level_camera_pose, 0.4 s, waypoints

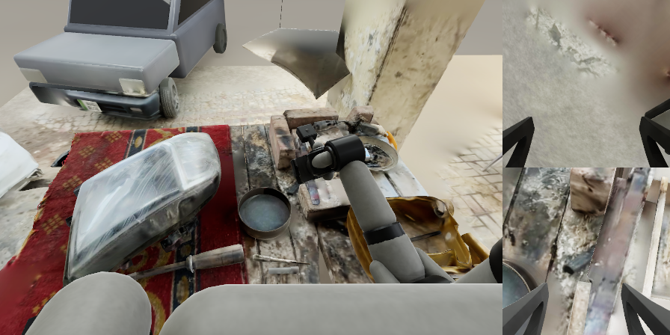R 155 533 500, -14 81 57, 95 -6 32, 62. L -484 765 -64, -33 92 -21, 70 39 59, 89. Base. Camera 666, -1 72 69, 100 1 0
R539633375486581557595494532062 L379691234467592479570539559089 B500500500

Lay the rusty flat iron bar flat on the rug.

R544638388499581559600499503063
